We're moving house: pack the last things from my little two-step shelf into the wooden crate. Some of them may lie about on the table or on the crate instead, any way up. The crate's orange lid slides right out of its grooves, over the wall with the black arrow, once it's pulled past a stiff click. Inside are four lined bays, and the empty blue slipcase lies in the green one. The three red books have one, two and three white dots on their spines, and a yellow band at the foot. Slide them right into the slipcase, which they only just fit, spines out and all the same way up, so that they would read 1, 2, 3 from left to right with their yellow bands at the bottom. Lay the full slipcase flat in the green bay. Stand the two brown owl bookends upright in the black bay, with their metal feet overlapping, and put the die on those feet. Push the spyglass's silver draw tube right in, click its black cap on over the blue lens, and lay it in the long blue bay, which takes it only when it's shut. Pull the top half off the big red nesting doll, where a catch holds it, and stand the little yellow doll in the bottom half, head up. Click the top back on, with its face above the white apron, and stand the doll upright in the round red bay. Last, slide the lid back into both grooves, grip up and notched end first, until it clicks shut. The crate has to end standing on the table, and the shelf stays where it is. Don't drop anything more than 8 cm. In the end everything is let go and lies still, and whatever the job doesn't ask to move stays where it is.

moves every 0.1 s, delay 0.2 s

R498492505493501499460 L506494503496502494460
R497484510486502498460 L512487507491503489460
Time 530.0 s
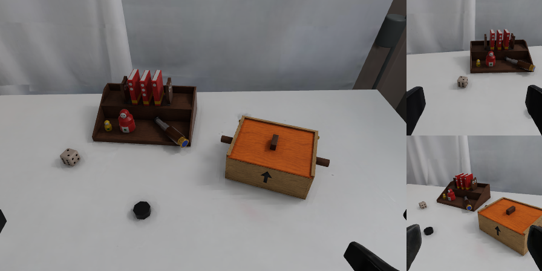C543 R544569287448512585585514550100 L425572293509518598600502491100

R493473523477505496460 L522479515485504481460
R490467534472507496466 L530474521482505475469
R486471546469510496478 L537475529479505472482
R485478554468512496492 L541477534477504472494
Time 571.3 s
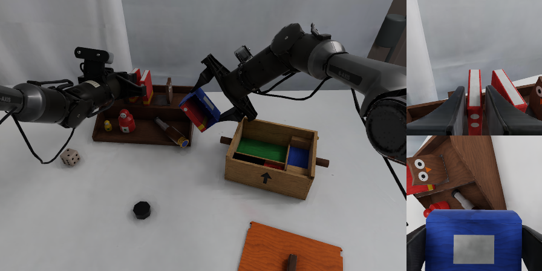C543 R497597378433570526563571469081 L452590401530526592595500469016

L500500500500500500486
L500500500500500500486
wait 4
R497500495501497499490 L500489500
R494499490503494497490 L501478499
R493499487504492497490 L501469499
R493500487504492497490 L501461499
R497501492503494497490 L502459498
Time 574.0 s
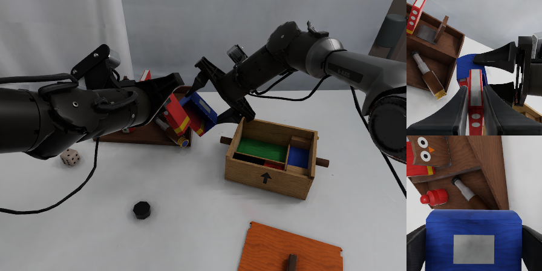C543 R495596374434571523568570478081 L482577350535548581579439502014

L509519518496497495490
L503506517
L501501511
L501501504
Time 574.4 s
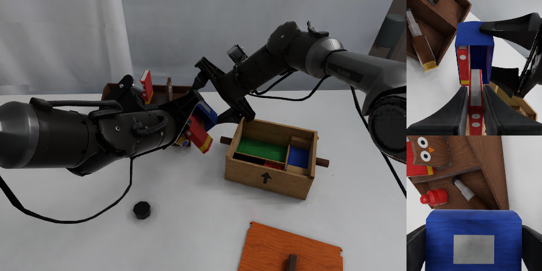C543 R495596374434571523568570478081 L487585351535551578573433512014

L502502501
L501502501
L501502501
hold
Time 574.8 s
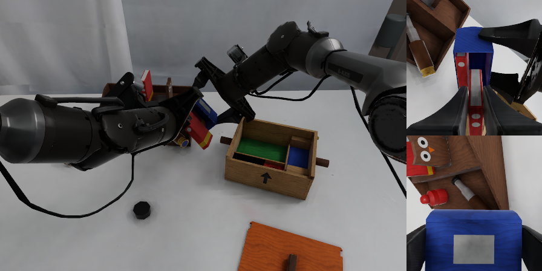C543 R495596374434571523568570478081 L487585353535551579573432511014

hold
hold
hold
L499500501499500500490
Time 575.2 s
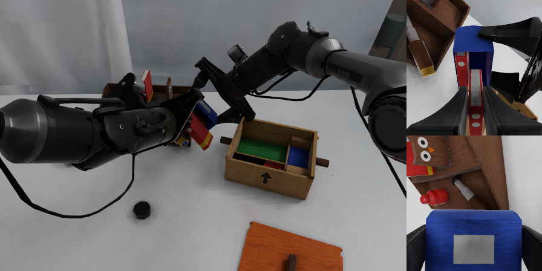C543 R495596374434571523568570478081 L488586353535551579573433511014

L499501502497501500490
L499500505498502501490
L499500506
L499500505
L499500505
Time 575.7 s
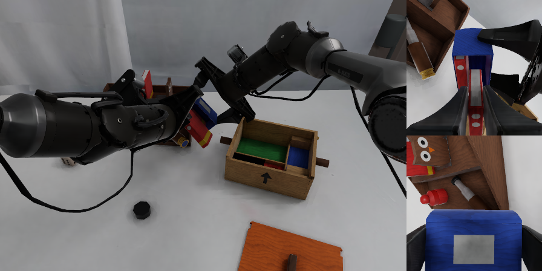C543 R495596374434571523568570478081 L487585354536552578574433511014

L499500506
L499501505
L498500505
L498500506500500500490
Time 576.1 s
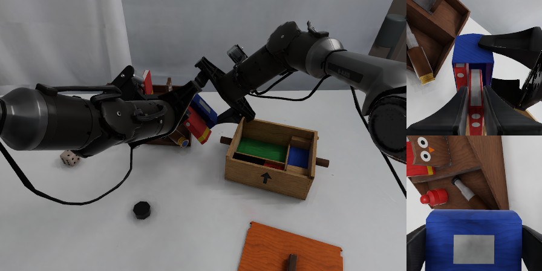C543 R495596374434571523568570478081 L487585357536552578574433511014

L498499506
L500502504502497500490
L502504502505495501490
L502505503507493501490
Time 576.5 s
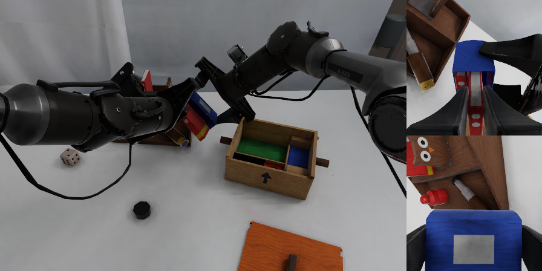C543 R495596374434571523568570478081 L486585359535552578574434511014

L502505502508492501490
L502505502507492500490
L503504503506493500490
L501504504504496500490
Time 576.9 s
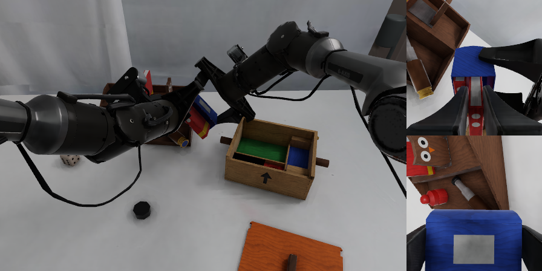C543 R495596374434571523568570478081 L487586361530546584574433511014

L499503506502498500490
L498501507
L498500506
L499500504
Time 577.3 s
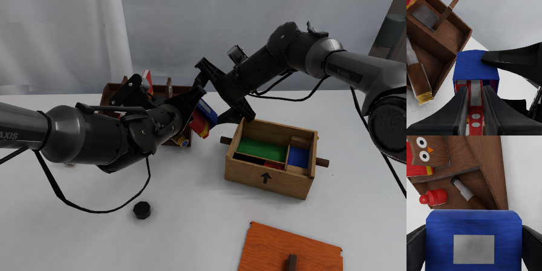C543 R495596374434571523568570478081 L487587362526543586573433511014

hold
hold
hold
hold
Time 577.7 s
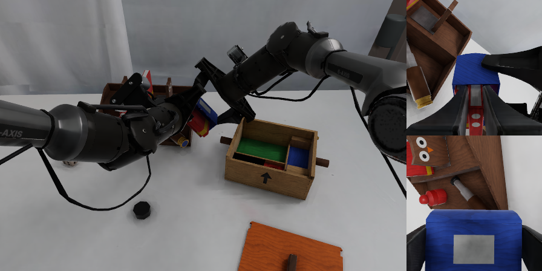C543 R495596374434571523568570478081 L487588363526543587573433511014

L500500500501500500514
L500500500501500501507
hold
hold
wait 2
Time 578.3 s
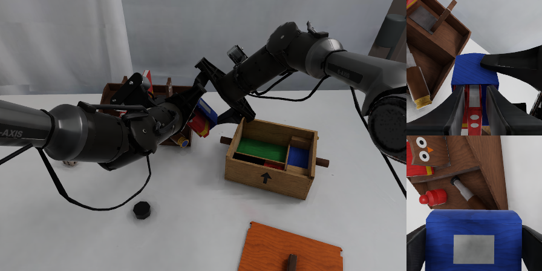C543 R495596374434571523568570478081 L487587363526542587573433511021

hold
L500499489
L500496479499500499500
L501496475
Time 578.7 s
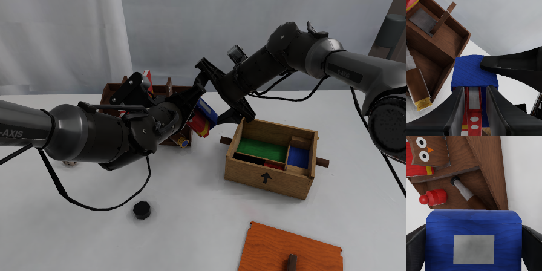C543 R495596374434571523568570478081 L487587364526542587574433510021

L502494475
L507502482499500499500
L512512487
L515513490499500498500
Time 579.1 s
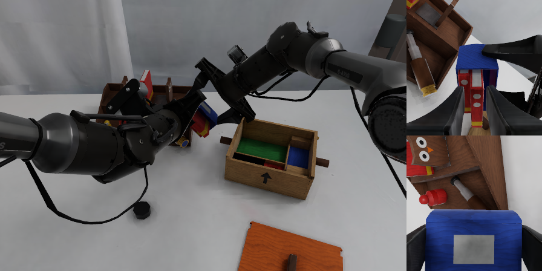C543 R495596374434571523568570478081 L487587357525543587574433511021

L516515491
L512510493
L507505496
L503501498500500499479
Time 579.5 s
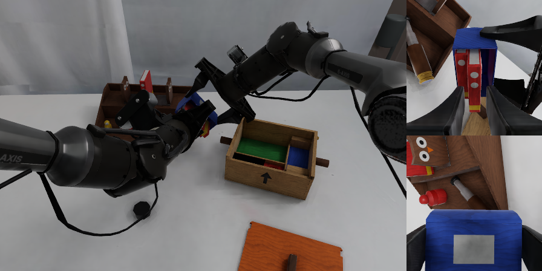C543 R495596374434571523568570478081 L491590354526543587573433511021

L502500499500500499479
L502502504499500499492
L502504508499501500500
L501504511
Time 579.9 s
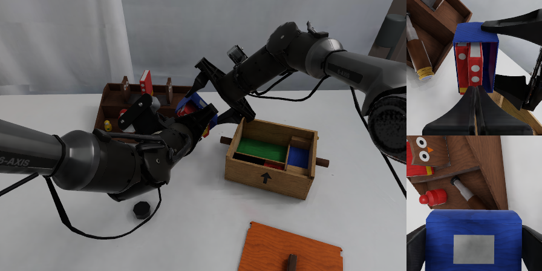C543 R495596374434571523568570478081 L492591354526543587573433511000

L501505512
L502505512
L503505512
L501504512
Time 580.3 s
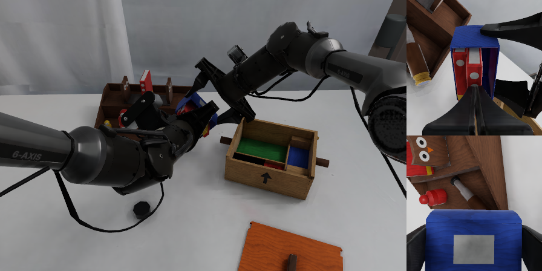C543 R495596374434571523568570478081 L492592358526542587573433511000

L500502513500500500500
L500501509
L500501505
L500501502
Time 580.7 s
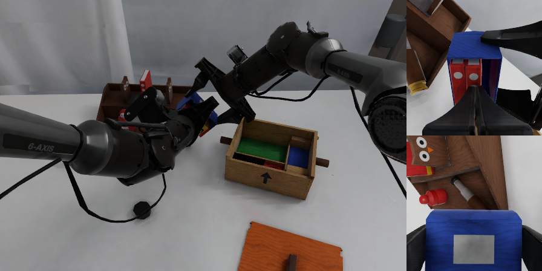C543 R495596374434571523568570478081 L492593362525542587573433511000

hold
hold
hold
hold
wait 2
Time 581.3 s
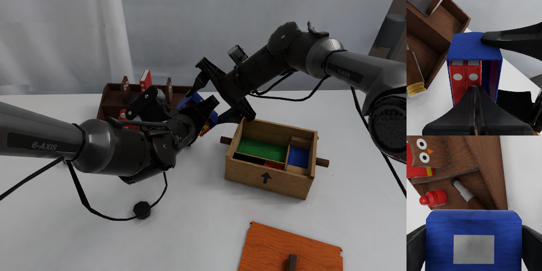C543 R495596374434571524568570477081 L492593362526542587573433511000

hold
hold
L500499491
L501497481
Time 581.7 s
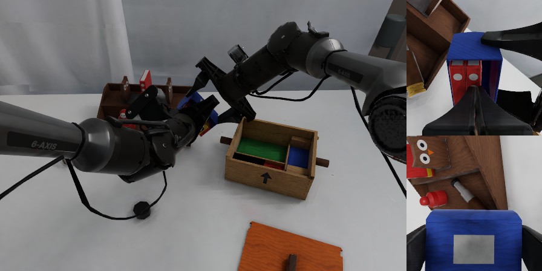C543 R495596374434571524568570477081 L492593362526542587573433511000

L498494464500503501500
L495489452501506501500
R502500502 L492488448499514504500
R503500503 L490489451498520507500
R502500503 L485494473496523515534
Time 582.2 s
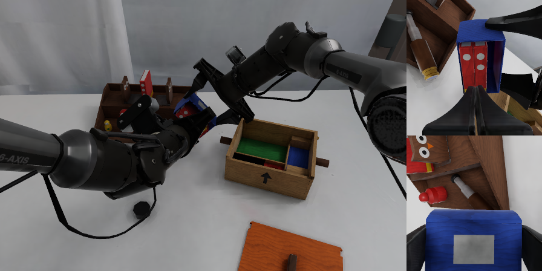C543 R494596373434572522568570478081 L490593352528545585576436509000

R502500502 L479499496495523521534
L467502520494518527524
L459501533494514529505
L460497543495510527500
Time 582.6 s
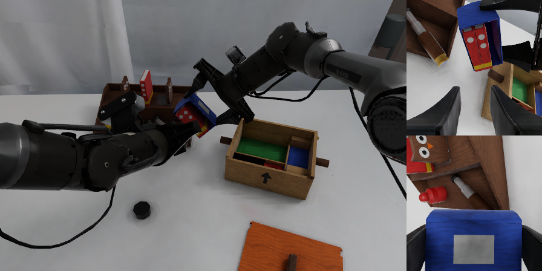C543 R494596373434572522568570478081 L484592346539555574586450492030

L463499546495506525500
L473500546496503520500
L481499545496500516500
L487497547497499512500
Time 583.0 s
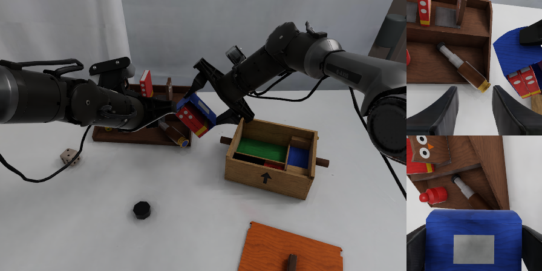C543 R494596373434571523568570478081 L469591364526569567596479484033

L489496550497497511500
L488497548498496510500
L484499544498495510500
L485500533498495508500
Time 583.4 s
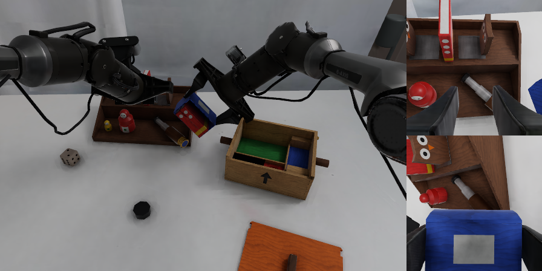C543 R494596373434571523568570478081 L465590382515574566599492486033

L487500524498495506500
L494499512499497503500
L499499504
L503498499
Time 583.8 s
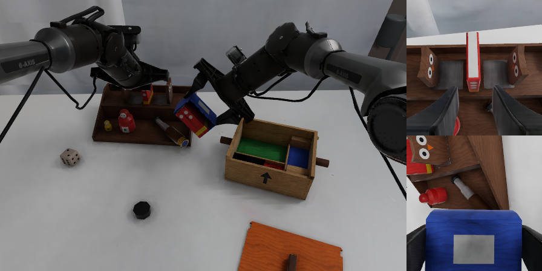C543 R495596373434571523568570478081 L459591392507576565599500490033

L504497498
L504497498
L504497498
L504497498
L503497499
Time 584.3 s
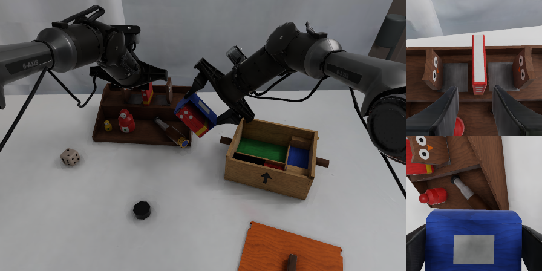C543 R495596373434571523568570478081 L459592393505576565600501491033

L502498499
L502497499
L502498499
L502498499
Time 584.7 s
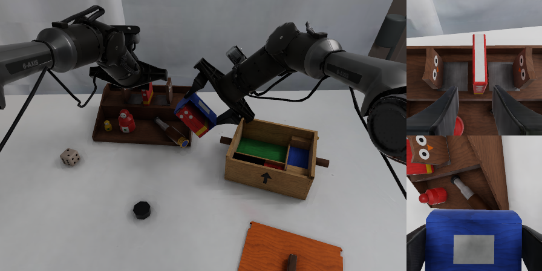C543 R495596373434571523568570478081 L459592393505576565600500492033

L502498499
L502498499
hold
hold
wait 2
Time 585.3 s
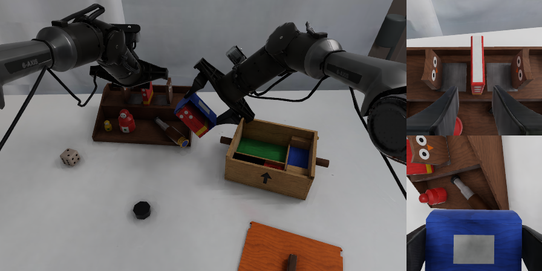C543 R495596373434571523568570478081 L459591392506576565600500491033

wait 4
L502507503499500499500
L505513506
L506517511500501498500
L506521514
L505521515
L503519515
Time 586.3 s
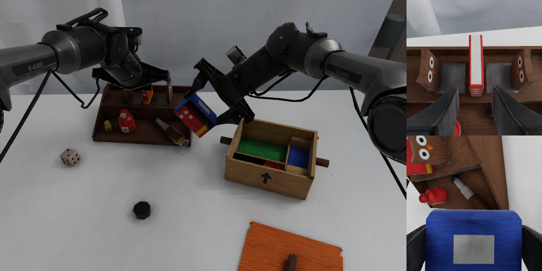C543 R495596373434571523568570478081 L460594394506576564600500491033

L502512511
L500507507
L500503505
L500502504
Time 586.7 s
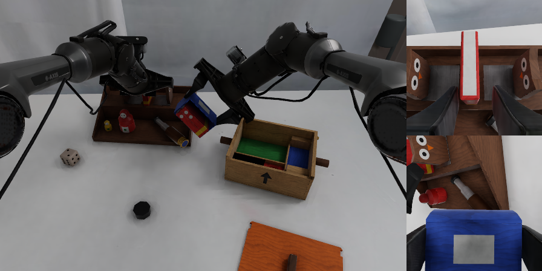C543 R495596373434571523568570478081 L461599396506577564600499491033

L498503503501500500500
L496505502500499501500
L496505501499499501466
L497505501499499501466
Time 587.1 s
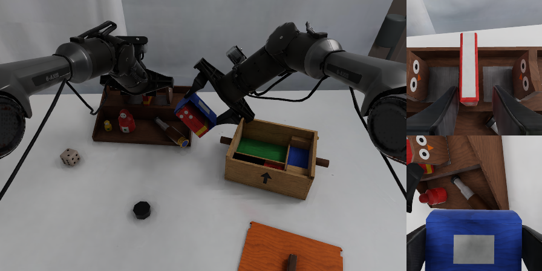C543 R495596373434571523568570478081 L461599397507576564600499491033

L496505501499500501481
L496505501499500501486
L497505500499500501486
L498505500499500501486
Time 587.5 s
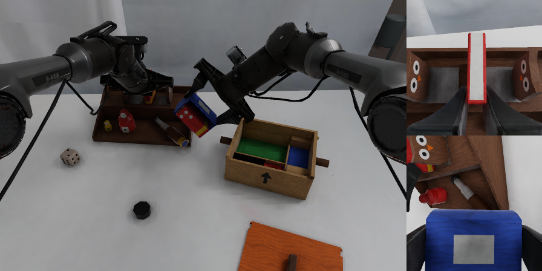C543 R495596373434571523568570478081 L461599397507576565600499491014

L498505500
L498504500
L498504500
L498504499
L498504499
L498504499
